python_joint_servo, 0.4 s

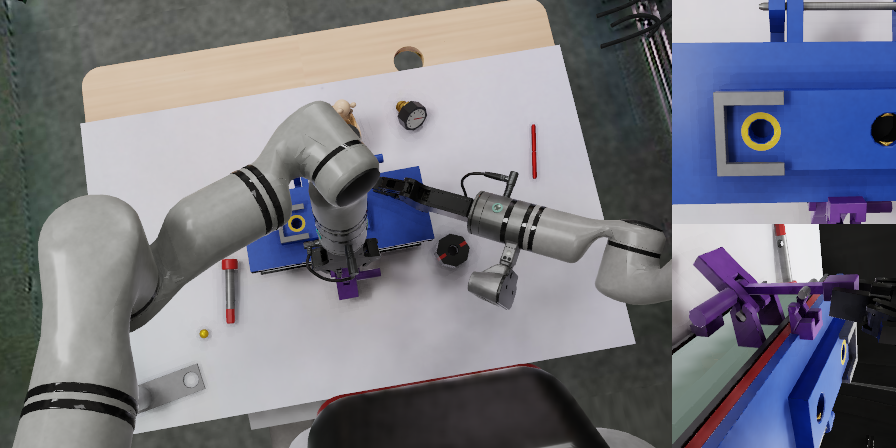R joints 23 91 -161 -63 -153 33 100, 346 -61 147, 49 78 -39, 12 39 91, 19. L joints -78 -113 143 54 -82 -77 -65, 247 5 134, -19 -1 -98, 1 -100 1, 15. Camera 155 35 984, 18 -3 -98, -17 -98 0
right.servo_j([0.399, 1.595, -2.805, -1.097, -2.668, 0.570, 1.753])
right.gripper.move(0.019)
left.servo_j([-1.359, -1.979, 2.491, 0.943, -1.437, -1.347, -1.137])
left.gripper.move(0.015)

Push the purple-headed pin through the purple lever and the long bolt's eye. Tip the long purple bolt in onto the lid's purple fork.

right.gripper.move(0.018)
left.servo_j([-1.434, -2.049, 2.426, 0.651, -1.530, -1.407, -0.928])
left.gripper.move(0.001)
